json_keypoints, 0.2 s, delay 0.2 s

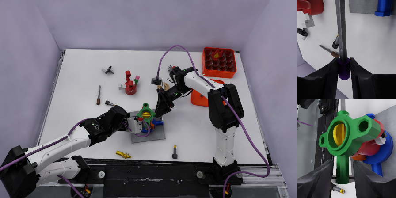R 256 -28 128, -41 84 -37, 71 3 -71, 32. L 239 155 120, 63 -26 -73, -77 -4 -64, 17. Camera -166 15 965, 51 0 -86, 0 -100 0
{"right": {"points": [304.6, -128.3, 172.4, 237.6, -28.7, 146.6, 274.1, -27.0, 110.0]}, "left": {"points": [163.8, 186.3, 207.3, 225.2, 154.2, 107.7, 253.4, 155.8, 131.3]}}

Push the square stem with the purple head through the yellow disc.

{"right": {"points": [306.1, -127.8, 171.7, 239.0, -28.2, 146.5, 275.6, -26.4, 109.6]}, "left": {"points": [163.9, 186.3, 207.7, 231.8, 154.7, 113.4, 247.1, 155.5, 126.2]}}
